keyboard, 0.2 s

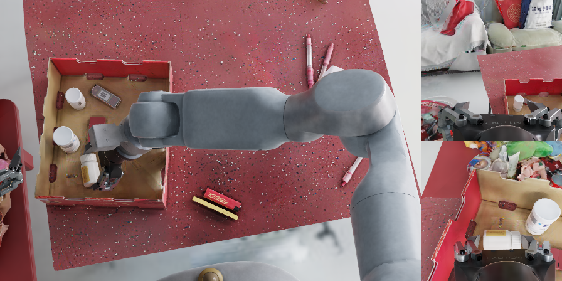R -254 1246 247, -55 82 -13, -23 0 97, 73. L -385 1038 251, 5 56 82, 100 0 -6, 101. Camera 1279, 0 97 24, 100 0 0

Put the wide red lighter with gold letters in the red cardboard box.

R> d18 r40 s1
